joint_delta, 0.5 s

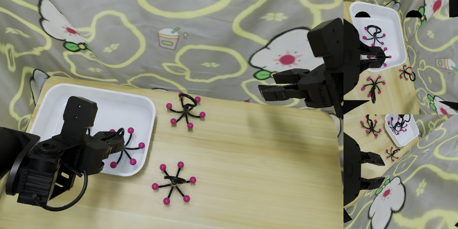R joints -64 -64 42 -116 -98 76 -10, 485 -190 227, 40 40 -82, 71 -71 0, 46. L joints 55 92 48 -156 132 27 65, 309 177 162, 47 -13 -87, -25 -97 1, 8. Camera 157 10 772, 36 5 -93, 14 -99 0

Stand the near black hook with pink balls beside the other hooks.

R500500500500500500500501 L471496527498547516516492
